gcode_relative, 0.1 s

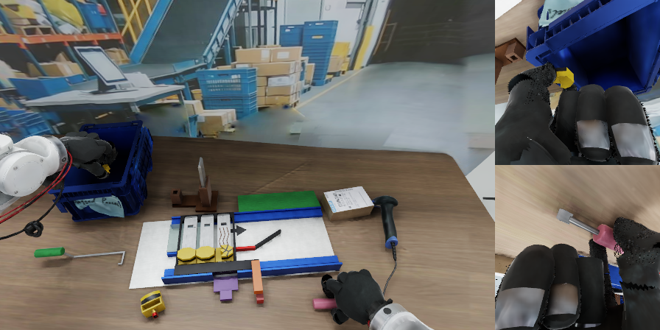R 293 -209 10, 2 42 -91, -100 3 0, 17, tips -9 -126 189, -8 -160 189, -19 -128 102, 4 -122 105, 16 -120 95. L 572 339 188, 11 -30 -95, 98 18 5, 23, tips -16 116 193, -18 155 196, -21 118 118, -1 113 120, 10 115 110. Camera 85 -14 684, 70 -1 -71, -2 -100 -1

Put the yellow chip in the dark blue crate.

T1 G91 G1 X0.0 Y0.0 Z0.0 A0.0 B0.0 C0.0 S0.0
T2 G91 G1 X15.4 Y8.6 Z-6.7 A0.0 B-0.4 C0.6 S10.5
